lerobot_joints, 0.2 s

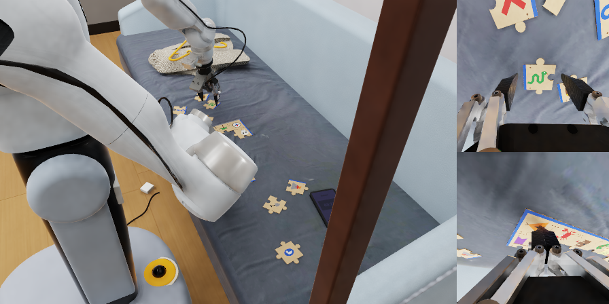R joints -21 75 -68 78 -91 17 -48, 397 84 11, 42 22 -88, -47 88 0, 0. L joints -5 -49 95 -41 26 -29 21, 506 502 24, 12 8 -99, -59 81 0, 64. Camera 81 -682 823, 30 70 -64, 92 -40 -1
{"right_j1.pos": -21.0, "right_j2.pos": 74.7, "right_j3.pos": -67.8, "right_j4.pos": 78.1, "right_j5.pos": -91.2, "right_j6.pos": 17.4, "right_j7.pos": -48.1, "right_grip.pos": 0, "left_j1.pos": -4.6, "left_j2.pos": -49.3, "left_j3.pos": 95.2, "left_j4.pos": -41.5, "left_j5.pos": 26.2, "left_j6.pos": -29.3, "left_j7.pos": 21.4, "left_grip.pos": 65}

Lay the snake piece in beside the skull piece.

{"right_j1.pos": -21.0, "right_j2.pos": 74.7, "right_j3.pos": -67.8, "right_j4.pos": 78.1, "right_j5.pos": -91.2, "right_j6.pos": 17.4, "right_j7.pos": -48.1, "right_grip.pos": 0, "left_j1.pos": -4.7, "left_j2.pos": -49.3, "left_j3.pos": 95.4, "left_j4.pos": -41.5, "left_j5.pos": 26.1, "left_j6.pos": -29.3, "left_j7.pos": 21.3, "left_grip.pos": 66}
